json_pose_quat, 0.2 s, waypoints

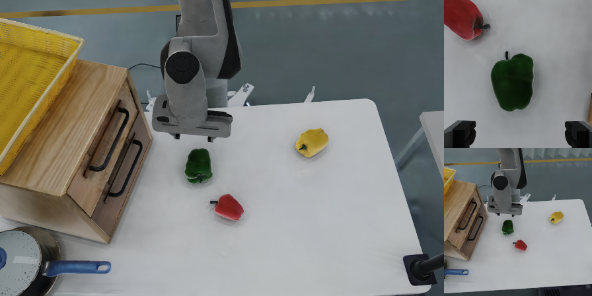R 467 -37 140, -1 -1 -100, -20 -98 1, 78. Camera 981 12 997, -48 2 -88, 9 100 -2
{"arm": {"position": [0.467, -0.037, 0.140], "rotation": [0.003, 0.995, -0.099, -0.002], "gripper": 0.078}}

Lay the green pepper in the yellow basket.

{"arm": {"position": [0.477, -0.031, 0.136], "rotation": [0.000, 0.995, -0.099, 0.000]}}
